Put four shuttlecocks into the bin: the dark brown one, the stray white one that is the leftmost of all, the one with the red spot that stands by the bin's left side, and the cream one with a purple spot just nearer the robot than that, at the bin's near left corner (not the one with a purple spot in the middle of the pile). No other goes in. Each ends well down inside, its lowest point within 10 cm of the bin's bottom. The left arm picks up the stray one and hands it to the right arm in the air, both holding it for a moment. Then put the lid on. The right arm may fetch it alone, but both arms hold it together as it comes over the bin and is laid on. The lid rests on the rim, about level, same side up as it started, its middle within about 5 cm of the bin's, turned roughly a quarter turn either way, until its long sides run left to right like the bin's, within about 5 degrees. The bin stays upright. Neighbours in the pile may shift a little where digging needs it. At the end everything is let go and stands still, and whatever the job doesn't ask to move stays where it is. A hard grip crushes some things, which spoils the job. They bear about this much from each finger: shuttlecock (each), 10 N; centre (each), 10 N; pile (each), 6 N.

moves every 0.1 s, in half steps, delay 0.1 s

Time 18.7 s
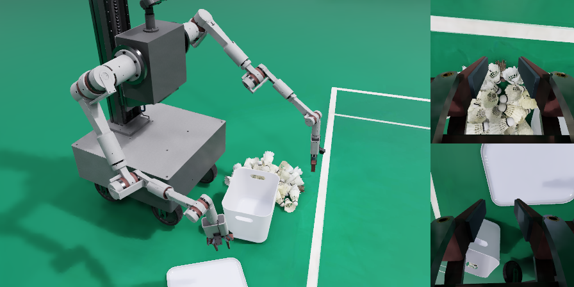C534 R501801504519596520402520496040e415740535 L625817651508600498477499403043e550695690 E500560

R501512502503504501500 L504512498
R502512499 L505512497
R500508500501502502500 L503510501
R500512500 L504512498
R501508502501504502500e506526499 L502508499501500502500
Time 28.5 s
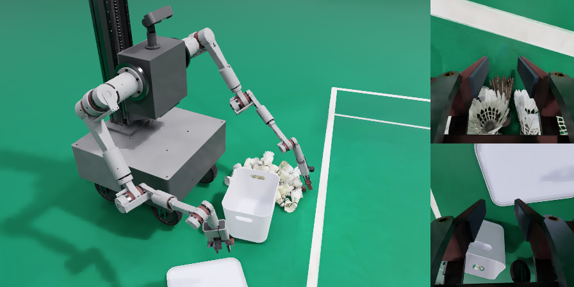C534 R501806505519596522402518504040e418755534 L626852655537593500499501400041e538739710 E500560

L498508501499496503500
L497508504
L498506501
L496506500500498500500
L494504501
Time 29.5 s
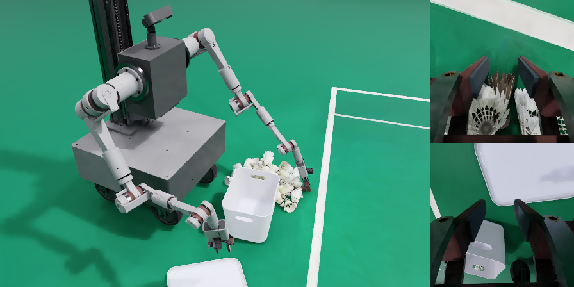C534 R501806505519596522402518504040e418755534 L624855655536593500501500400041e537739708 E500560

L494502501
L493500499
L493500499
L493500499
L494500501
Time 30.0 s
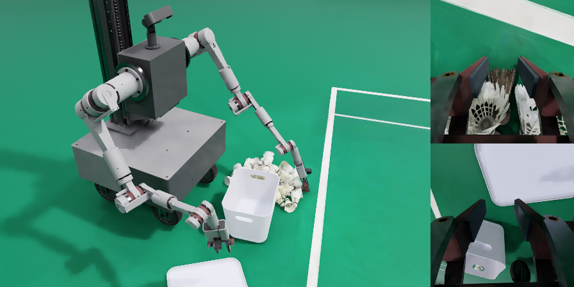C534 R501806505519596522402518504040e418755534 L623855655536593500502500400041e536741709 E500560

L496500500
hold
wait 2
L496500502
L495500503
L492500502
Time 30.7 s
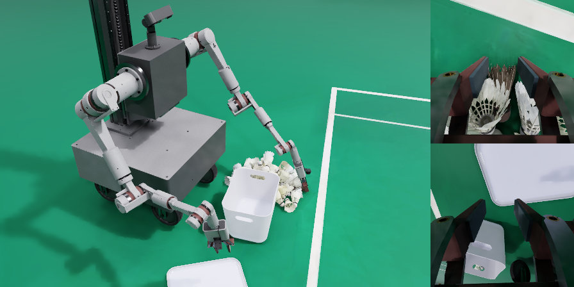C534 R501806505519596522402518504040e418755534 L622855656536593500502500400041e535741710 E500560

L496498500
L498498501
hold
hold
hold
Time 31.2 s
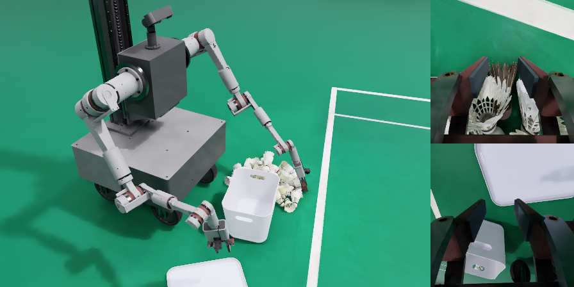C534 R501806505519596522402518504040e418755534 L621855656536593500502500400041e535742711 E500560

hold
L500500500501500502495
L500500500501500502495
L502498499500500500495
L500498500500500500495
L500500500500500500495
L500500500500500500495
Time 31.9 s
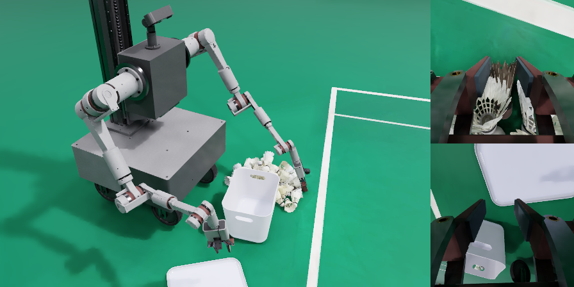C534 R501806505519596522402518504040e418755534 L621856656536593501501500400033e535742711 E500560

L500498500500498500495
L500498500500500500495
L500500500500500500495
L500500500500500500495
L499498498500500500495
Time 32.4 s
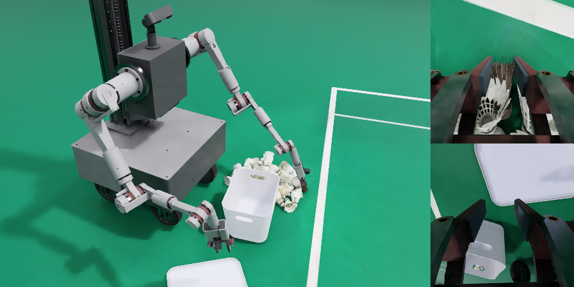C534 R501806505519596522402518504040e418755534 L621856656536593501502500400029e535742711 E500560

L500498500500500500508
hold
hold
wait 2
L507498501
L514496501
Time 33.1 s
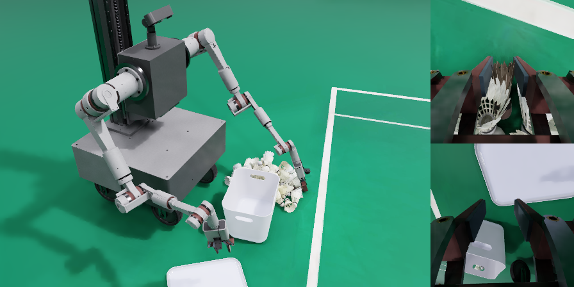C534 R501806505519596522402518504040e418755534 L621856656536593501502500400029e535741710 E500560

L521492500
L524490498
L522490499
L525480500
L529468498
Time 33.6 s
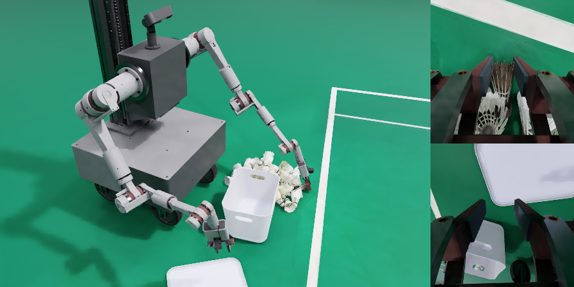C534 R501806505519596522402518504040e418755534 L627853656536593501501500400029e538738707 E500560

L529458498
L525450500
L516470500
L504492500
hold
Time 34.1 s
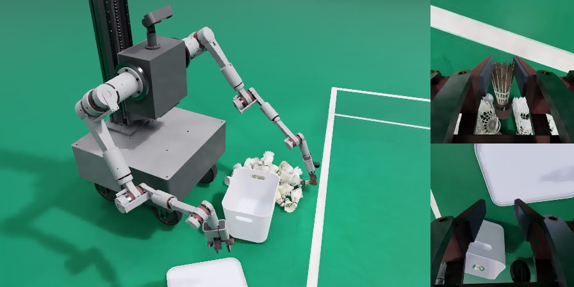C534 R501806505519596522402518504040e418755534 L632845656536593501502500400029e541735708 E500560

hold
hold
hold
L502478499
L501456497
L494428494
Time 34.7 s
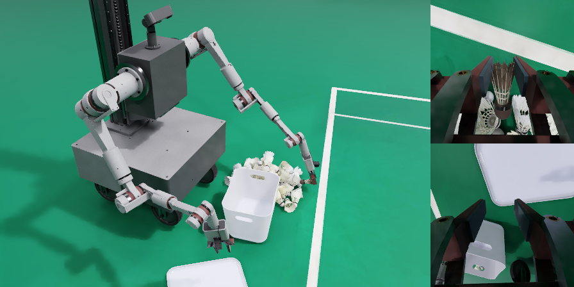C534 R501806505519596522402518504040e418755534 L632840656536593501501501400029e541736711 E500560

L491406491
L474414485496502502500
L454426477495504503500
L440438473492510506500
L435448471490514510500
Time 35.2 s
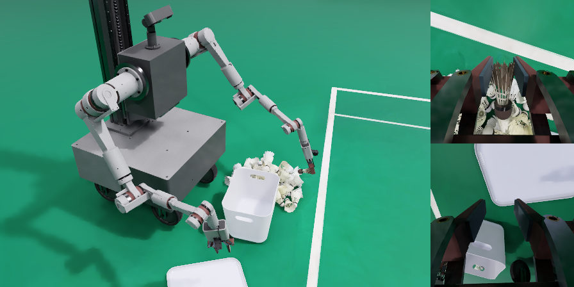C534 R501806505519596522402518504040e418755534 L622819650533594496498497400029e541738722 E500560

L429448470491512509500
L425444470493510508500
L423444466491510509500
L426446467491512509500
L426444467492512506500
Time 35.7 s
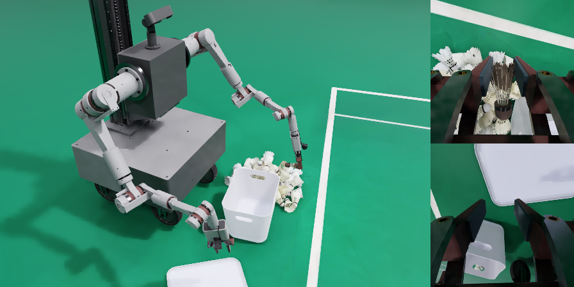C534 R501806505519596522402518504040e418755534 L601804642523596485488488401029e539740728 E500560

L423444466492510506500
L423446466491510509500
L425444465491510509500
L423444466490512507500
L423444466490512507500
